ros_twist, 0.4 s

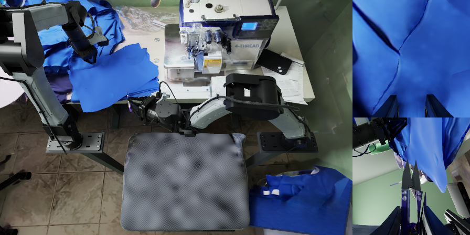R 129 180 83, 51 85 -12, -32 6 -95, 22. L 359 386 37, 2 1 -100, -74 -68 -2, 26. Camera -218 8 748, 39 1 -92, 0 -100 -1

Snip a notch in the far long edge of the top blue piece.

right_twist: {linear: {x: 0.000, y: 0.000, z: 0.000}, angular: {x: 0.00, y: 0.00, z: 0.00}}
right_gripper: {position: 0.022}
left_twist: {linear: {x: -0.001, y: 0.001, z: -0.001}, angular: {x: 0.00, y: 0.00, z: 0.00}}
left_gripper: {position: 0.027}
